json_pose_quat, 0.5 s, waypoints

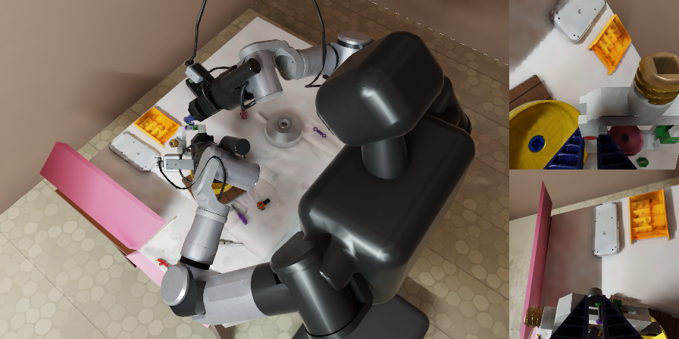R 517 1 272, 64 34 -69, 5 -92 -40, 13. L 475 41 192, 71 -17 -69, 49 -58 65, 13. Camera -42 415 1153, 32 -39 -86, -78 -62 -1
{"right": {"position": [0.517, 0.001, 0.272], "rotation": [0.200, -0.917, 0.045, -0.341], "gripper": 0.013}, "left": {"position": [0.475, 0.041, 0.192], "rotation": [0.247, 0.834, 0.383, 0.310], "gripper": 0.013}}

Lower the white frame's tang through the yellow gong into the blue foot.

{"right": {"position": [0.515, 0.000, 0.267], "rotation": [0.217, -0.915, 0.064, -0.334], "gripper": 0.000}, "left": {"position": [0.475, 0.042, 0.191], "rotation": [0.248, 0.834, 0.383, 0.310], "gripper": 0.000}}
